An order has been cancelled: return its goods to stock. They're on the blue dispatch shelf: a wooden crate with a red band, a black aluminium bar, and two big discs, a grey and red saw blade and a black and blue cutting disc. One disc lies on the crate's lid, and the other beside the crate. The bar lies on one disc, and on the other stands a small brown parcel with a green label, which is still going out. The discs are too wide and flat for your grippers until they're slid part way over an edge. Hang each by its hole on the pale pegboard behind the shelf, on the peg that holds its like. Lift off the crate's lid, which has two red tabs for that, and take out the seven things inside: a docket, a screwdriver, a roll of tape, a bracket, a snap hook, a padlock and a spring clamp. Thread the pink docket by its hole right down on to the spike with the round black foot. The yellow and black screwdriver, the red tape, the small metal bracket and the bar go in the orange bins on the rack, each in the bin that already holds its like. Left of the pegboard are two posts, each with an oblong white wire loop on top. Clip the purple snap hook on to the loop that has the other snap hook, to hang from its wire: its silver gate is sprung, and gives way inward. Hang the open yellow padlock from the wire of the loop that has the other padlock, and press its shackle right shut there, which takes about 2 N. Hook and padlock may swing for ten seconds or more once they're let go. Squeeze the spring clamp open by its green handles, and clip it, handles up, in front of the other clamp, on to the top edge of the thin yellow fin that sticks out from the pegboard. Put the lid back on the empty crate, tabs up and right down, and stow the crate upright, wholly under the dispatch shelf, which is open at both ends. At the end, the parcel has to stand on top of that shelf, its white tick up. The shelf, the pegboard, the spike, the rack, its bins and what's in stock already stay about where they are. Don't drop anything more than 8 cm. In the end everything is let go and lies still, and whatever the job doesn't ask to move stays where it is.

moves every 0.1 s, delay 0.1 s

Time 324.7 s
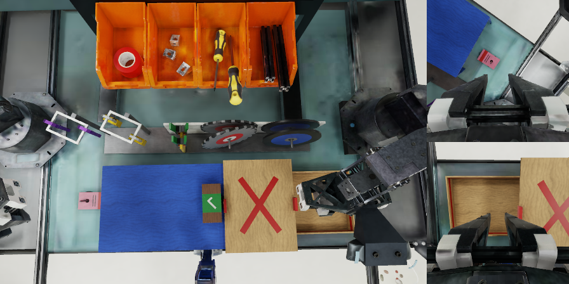C580 R560631236502594465400500494023 L417612230517596478418501442033

R478500501500500501500
R491507500
R494505500
R496501500
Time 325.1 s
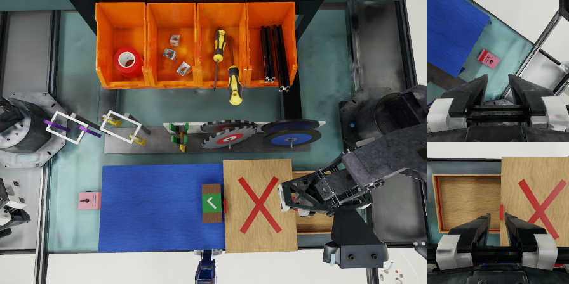C580 R553631236502594466400499493023 L417612230517596478418501442033

R498500501
R498499501
R498498501
R498498501
R498498501
R499498500
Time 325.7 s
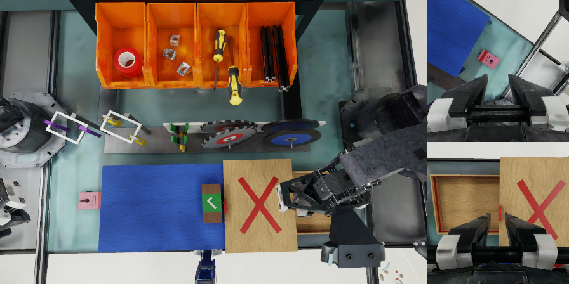C580 R553632236501594466400499494023 L417612230517596478418501442033

R499498500
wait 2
R499501500
R499503500
R499510500
R500515500
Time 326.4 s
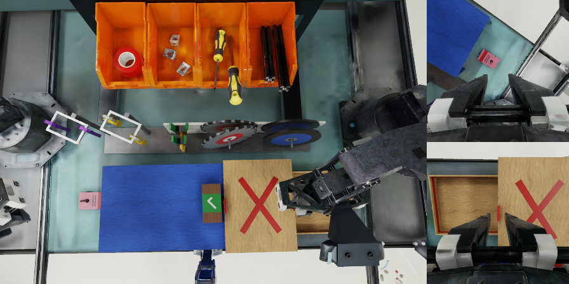C580 R552633236500594465400498494023 L417612230517596478418501442033

R500522500
R500525500
R500524500
R500520501
